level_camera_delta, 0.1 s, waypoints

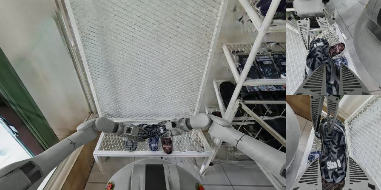R 102 636 574, -57 68 45, -4 -58 82, 84. L -12 644 531, 67 68 30, -20 56 -81, 40. Base. Camera 814, -2 51 86, 100 4 0

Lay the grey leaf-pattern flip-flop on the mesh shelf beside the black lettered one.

R500501499501500500459 L500500500499499500460 B499500500
